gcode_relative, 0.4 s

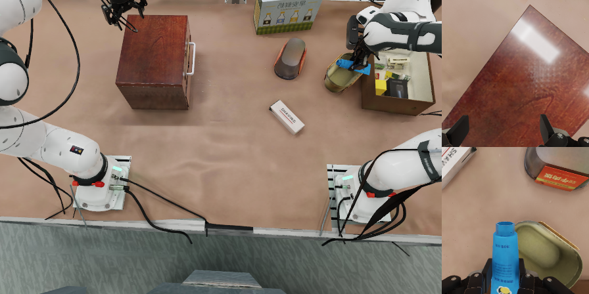R 430 -460 210, 2 5 -100, 99 -14 1, 36. L 488 382 331, 0 0 -100, 63 -77 0, 88. Camera -248 27 1080, 34 2 -94, 4 -100 0

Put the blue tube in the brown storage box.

T1 G91 G1 X27.0 Y-37.1 Z5.2 A-0.3 B0.1 C-7.3 S0.1
T2 G91 G1 X0.0 Y0.0 Z0.0 A0.0 B0.0 C0.0 S88.3
